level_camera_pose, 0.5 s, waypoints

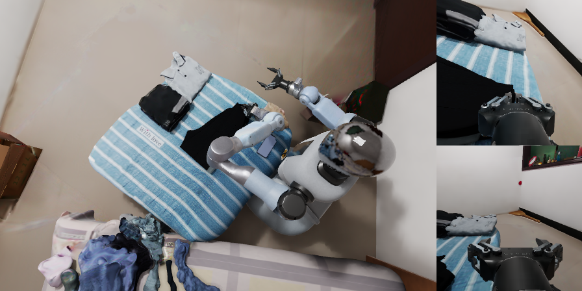R 267 1253 692, -79 25 56, 57 0 82, 103. L 154 1313 523, -44 70 56, 54 -30 79, 10. Camera 1414, 1 98 21, 100 -1 0
R567813423421525556557500582103 L538828381456570556554470579010

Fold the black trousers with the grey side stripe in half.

L540838382458571556552468579000
